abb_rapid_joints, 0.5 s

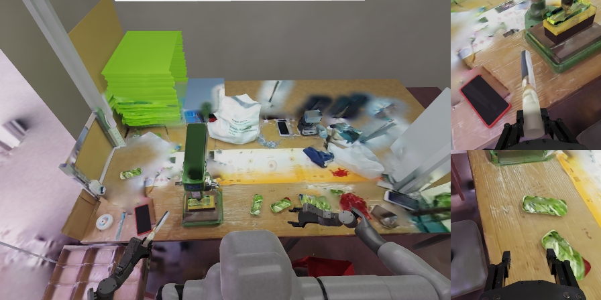R joints 30 92 -62 -104 46 -16 41, 347 -267 132, 32 74 -59, 95 -27 17, 51. L joints 67 23 -57 -123 -31 10 -48, 252 421 140, 81 -28 -52, -40 -91 -14, 25. Camera -48 79 1173, 62 -3 -78, -4 -100 0
T_ROB_R: MoveAbsJ [29.8,92.5,-62.3,-103.6,46.0,-15.6,41.1], vmax, fine, tool0;
T_ROB_R: g_MoveTo 50.7;
T_ROB_L: MoveAbsJ [66.7,22.8,-56.6,-123.5,-30.8,9.7,-47.6], vmax, fine, tool0;
T_ROB_L: g_MoveTo 24.5;

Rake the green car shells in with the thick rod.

T_ROB_R: g_MoveTo 51.7;
T_ROB_L: MoveAbsJ [44.6,40.0,-49.2,-111.9,-39.1,39.2,-24.7], vmax, fine, tool0;
T_ROB_L: g_MoveTo 0.0;
